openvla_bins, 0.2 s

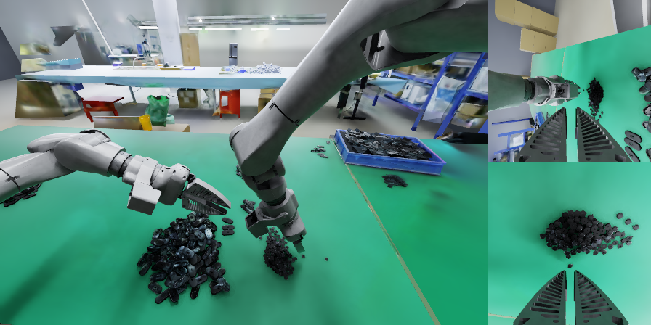R 167 254 593, 40 73 56, -18 -54 83, 14. L -53 115 506, 87 43 25, -49 78 39, 17. Base. Camera 593, 0 -84 -54

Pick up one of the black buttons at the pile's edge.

128 133 129 127 126 129 29 128 128 128 128 128 128 37 128 128 128
